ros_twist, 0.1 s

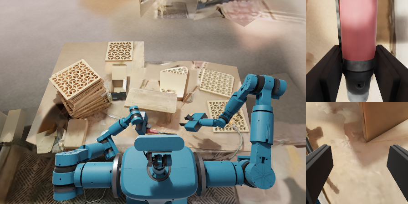R 405 -196 194, 40 56 -73, 76 -64 -7, 54. L 376 74 112, -4 -21 -98, -99 17 0, 28. Camera -141 15 1314, 54 0 -84, -1 -100 -1

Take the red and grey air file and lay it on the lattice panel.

right_twist: {linear: {x: -0.098, y: 0.443, z: -0.101}, angular: {x: -0.11, y: -0.17, z: 1.34}}
right_gripper: {position: 0.054}
left_twist: {linear: {x: 0.000, y: 0.000, z: 0.000}, angular: {x: 0.00, y: 0.00, z: 0.00}}
left_gripper: {position: 0.000}
